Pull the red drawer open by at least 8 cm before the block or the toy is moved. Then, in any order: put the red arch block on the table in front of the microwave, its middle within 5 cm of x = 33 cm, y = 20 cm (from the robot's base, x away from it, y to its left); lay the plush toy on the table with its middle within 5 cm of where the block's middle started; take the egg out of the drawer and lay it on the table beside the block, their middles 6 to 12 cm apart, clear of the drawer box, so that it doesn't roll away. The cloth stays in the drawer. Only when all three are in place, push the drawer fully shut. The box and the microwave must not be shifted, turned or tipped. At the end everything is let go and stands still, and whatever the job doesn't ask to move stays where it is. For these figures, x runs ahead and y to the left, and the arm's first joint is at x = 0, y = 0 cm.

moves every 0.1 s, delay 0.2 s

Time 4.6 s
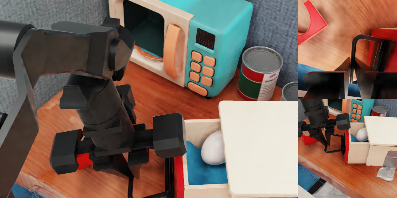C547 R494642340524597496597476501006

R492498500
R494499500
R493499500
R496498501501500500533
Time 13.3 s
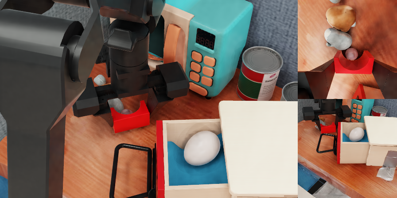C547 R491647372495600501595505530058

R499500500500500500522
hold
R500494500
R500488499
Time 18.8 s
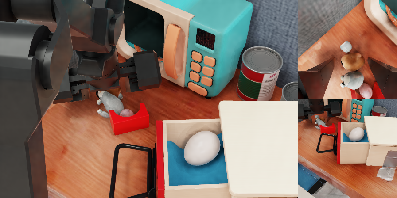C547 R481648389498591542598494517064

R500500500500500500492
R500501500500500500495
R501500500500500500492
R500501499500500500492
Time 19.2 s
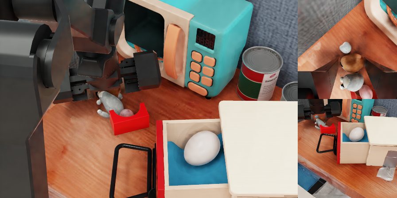C547 R481648389498591542598494517051

R500501499500500500492
R500500500500500500492
R500500500500500500492
R501500500500500500492
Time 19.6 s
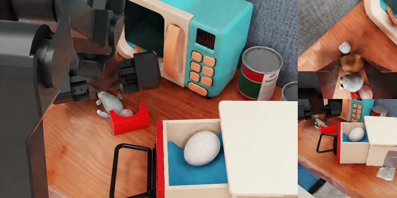C547 R481648389498591542598494517039

R500500500500500500495
R501500500500500500492
R500500500500500500495
R500499500500500500495
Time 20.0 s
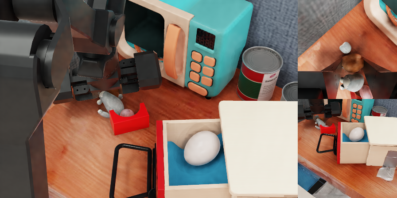C547 R481648389498591542598494517034

R500495499499500500506
R500490499
R499486499
R500486500
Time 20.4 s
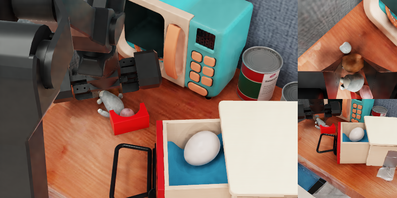C547 R481647389498591542598494517034

R500487499
R500486499
R500486499
R500487498
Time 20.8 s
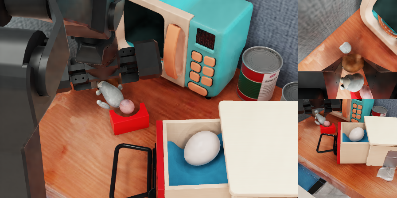C547 R481641389498591542598494517034

R501484500
R500485500
R500492500
R500497500
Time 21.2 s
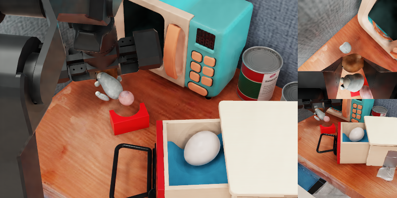C547 R481635389498591542598494517034

hold
hold
R497501494
R491501480
R482504463
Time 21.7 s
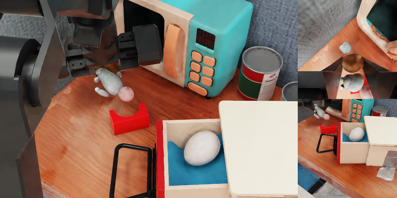C547 R481634389498591542598494517034

R479506452500499500500
R481510449
R485511454500498500500
R490510469
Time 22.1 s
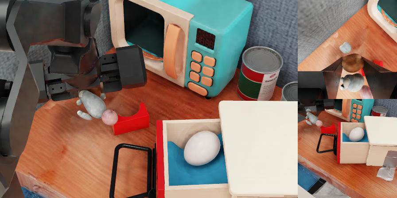C547 R474635374498591542598494518034

R496505487
R499501497
hold
hold
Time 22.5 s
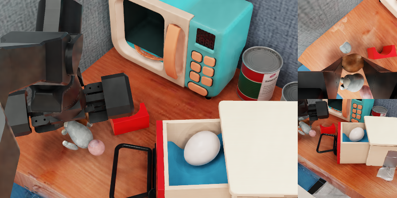C547 R470637364497591542598494520034

hold
R500506500
R501512500
R500515500
R500515499
R501515499
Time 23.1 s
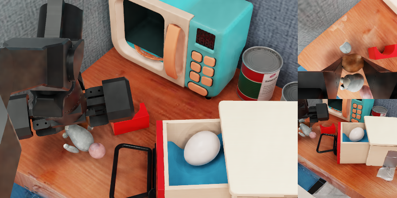C547 R471640364497591542598494519034

R501514500
R499512499
R500510500
R500506499500500500522
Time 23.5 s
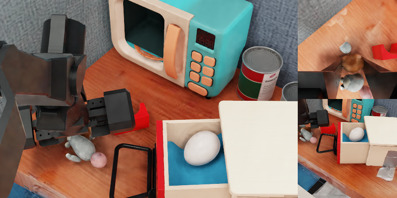C547 R471645364498591542598494519034

R500502499500500500522
R500500499500500499512
hold
R500496496
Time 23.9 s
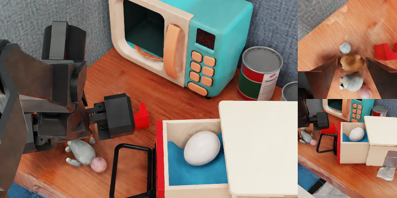C547 R471647363498590543598494519057

R501489495
R501487493
R500487494
R500487495
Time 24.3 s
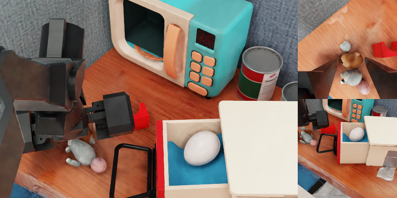C547 R471645362498590543598493519055

R500487494
R501486496
R500485497
R499485498
